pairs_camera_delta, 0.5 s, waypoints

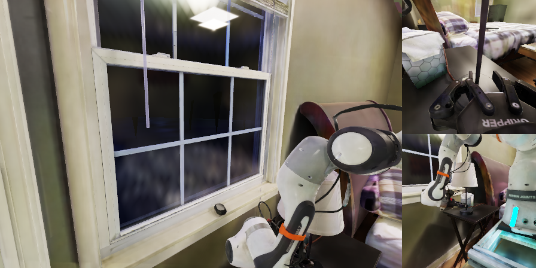R 413 471 746, 94 22 27, 23 20 -95, 49. Camera 680, 1 -98 -20

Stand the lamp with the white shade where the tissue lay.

position x=-55 y=-4 z=-25 rotation rx=+0.0 ry=-0.1 rz=-0.4 grip=+39
